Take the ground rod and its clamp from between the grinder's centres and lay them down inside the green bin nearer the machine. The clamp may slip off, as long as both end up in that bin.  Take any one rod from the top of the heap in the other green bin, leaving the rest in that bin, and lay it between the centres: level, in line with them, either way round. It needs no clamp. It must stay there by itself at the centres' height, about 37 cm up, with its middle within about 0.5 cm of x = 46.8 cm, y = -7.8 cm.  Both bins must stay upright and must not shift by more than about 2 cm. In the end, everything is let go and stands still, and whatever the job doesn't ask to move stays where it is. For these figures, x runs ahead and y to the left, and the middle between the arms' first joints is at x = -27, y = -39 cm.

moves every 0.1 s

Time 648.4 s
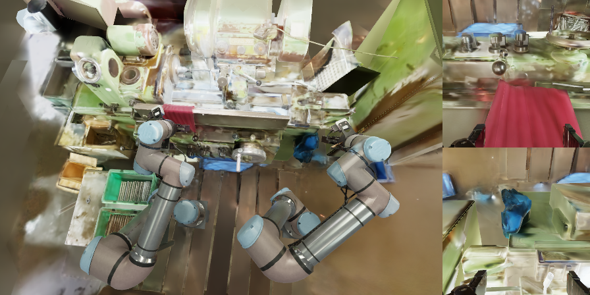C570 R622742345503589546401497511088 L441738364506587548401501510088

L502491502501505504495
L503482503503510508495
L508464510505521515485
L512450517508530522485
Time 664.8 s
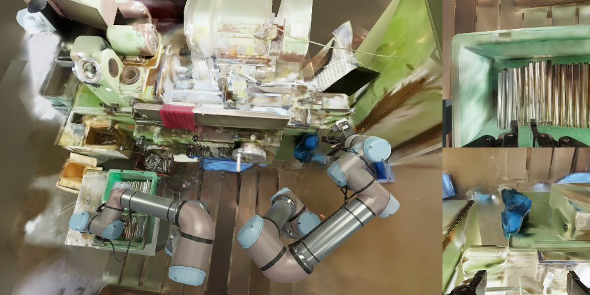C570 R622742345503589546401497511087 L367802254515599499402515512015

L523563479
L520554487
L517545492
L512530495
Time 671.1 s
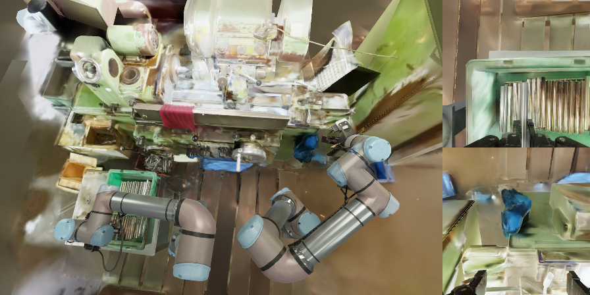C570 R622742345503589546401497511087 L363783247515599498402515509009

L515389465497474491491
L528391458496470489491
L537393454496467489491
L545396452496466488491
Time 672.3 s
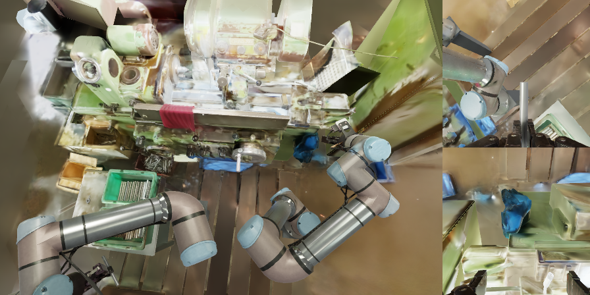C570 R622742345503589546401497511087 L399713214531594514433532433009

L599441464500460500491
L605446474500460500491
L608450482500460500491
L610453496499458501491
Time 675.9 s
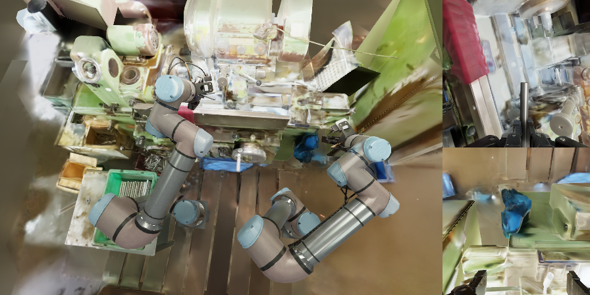C570 R622742345503589546401497511087 L475704387519585549531447579009

L455520606523472494491
L461529603520476495491
L467538601517479495491
L478552595512486497491
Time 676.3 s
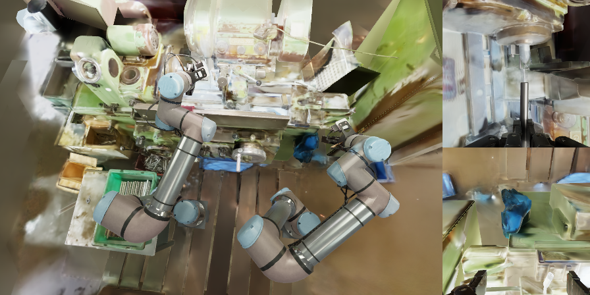C570 R622742345503589546401497511087 L465710412511574566513433573009

L487563591508491498491
L495571585504495499491
L500577581502498500491
L503574571
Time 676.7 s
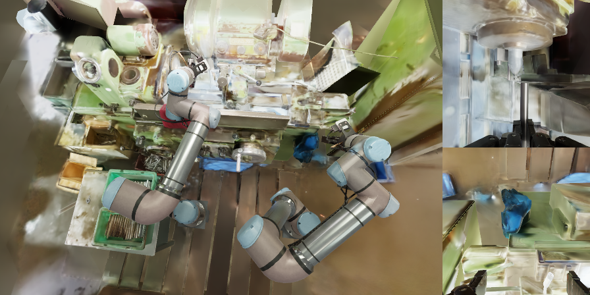C570 R622742345503589546401497511087 L463726434507571570508430571009

L504569564
L504556550
L504545539
L503530525
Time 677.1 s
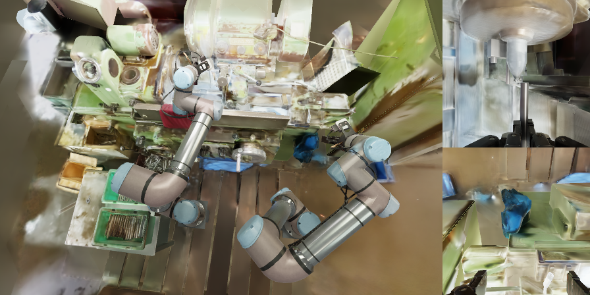C570 R622742345503589546401497511087 L464741447507571570508429570009

L502517515
L502509508
L501503504
L501501502
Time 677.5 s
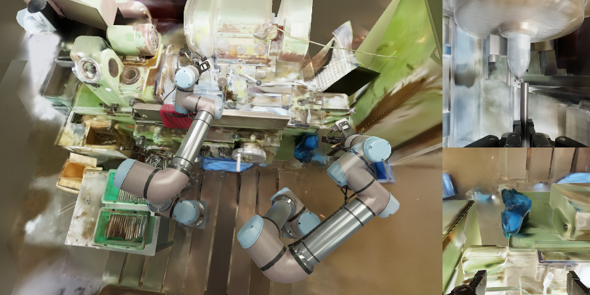C570 R622742345503589546401497511087 L464744449507571570508430571009

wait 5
L500503501
L500506501
L500508503
L500511503
L500511504
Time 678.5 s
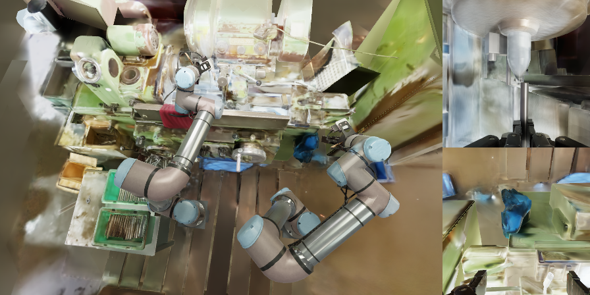C570 R622742345503589546401497511087 L465745450508571570508429570009

L500510504
L500508503
L500505502
L500504501
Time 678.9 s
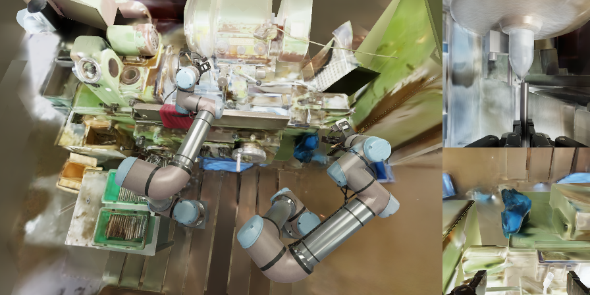C570 R622742345503589546401497511087 L465747451508571570508429570009

L500503500
hold
hold
hold
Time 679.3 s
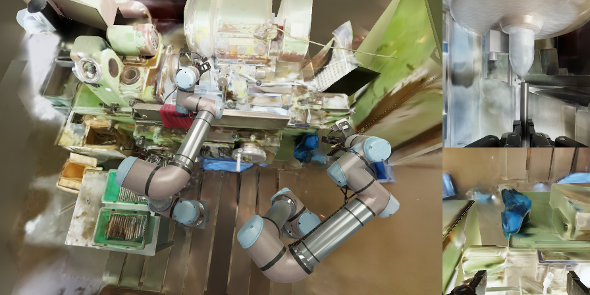C570 R622742345503589546401497511087 L465747451508571570508429570009

L500501499500500500514
L500501499500500500511
L500501499500500500511
L500500499500500500511
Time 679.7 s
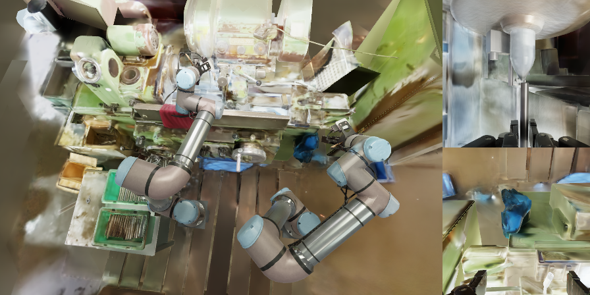C570 R622742345503589546401497511087 L465748451508571570508429570018

L499494493500500500505
L499487488
L497475476
L497465466
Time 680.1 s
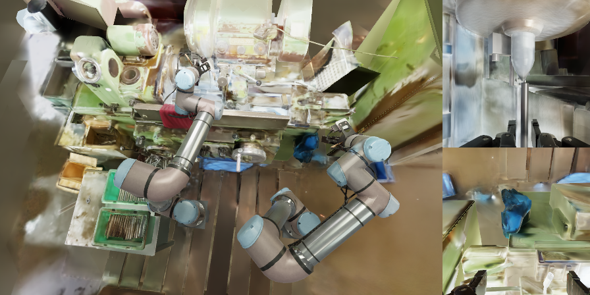C570 R622742345503589546401497511087 L464745449508571570508429570020

L496454454500500500540
L495445446500500500540
L495444445500500500540
L494446446500500500540
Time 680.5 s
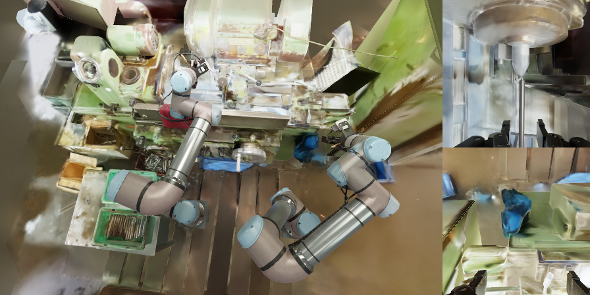C570 R622742345503589546401497511087 L463733437508571570508429570040

L495456456500500500540
L496465464500500500540
L498476476500500500527
L499484485500500500527
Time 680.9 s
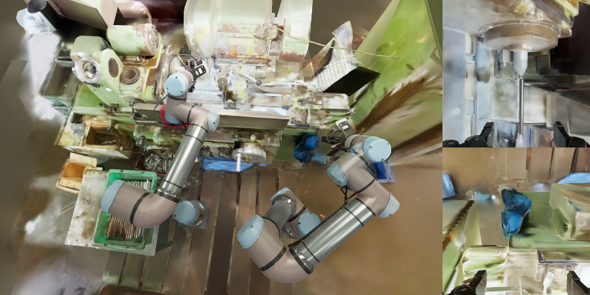C570 R622742345503589546401497511087 L462725428508571570508429570077

L500490492500500500517
L500494496
L500496498
L500497499
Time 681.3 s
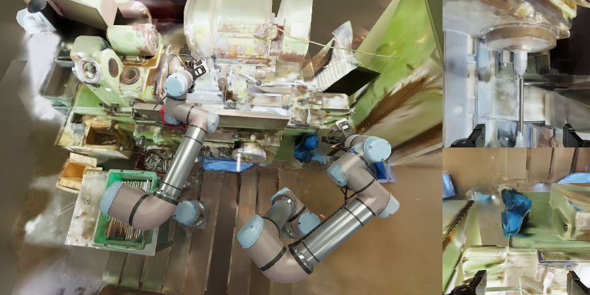C570 R622742345503589546401497511087 L462723427508571570508430571087

L500497499
hold
hold
hold
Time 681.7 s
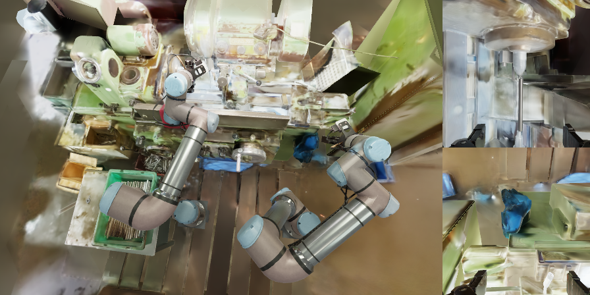C570 R622742345503589546401497511087 L462723427508571570508429570087

hold
hold
hold
hold
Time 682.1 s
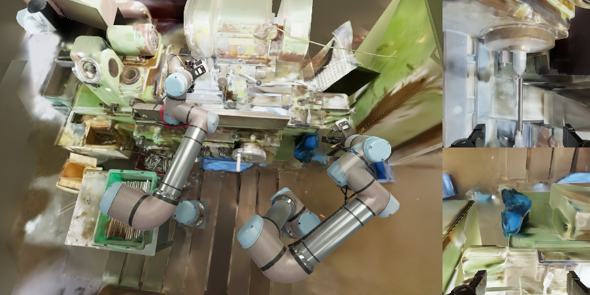C570 R622742345503589546401497511087 L462723426508571570508429570087

hold
hold
hold
hold
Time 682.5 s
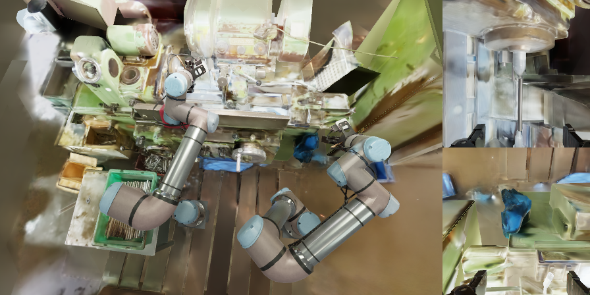C570 R622742345503589546401497511087 L462723427508571570508429570087

hold
hold
hold
hold
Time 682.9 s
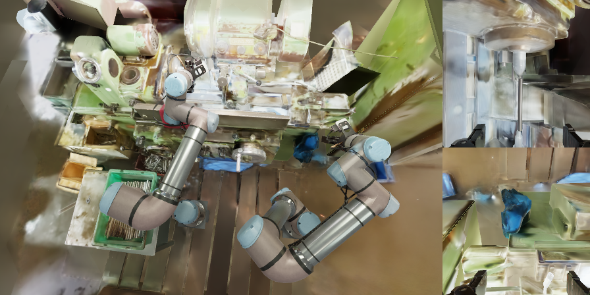C570 R622742345503589546401497511087 L462723427508571570508429570087

done
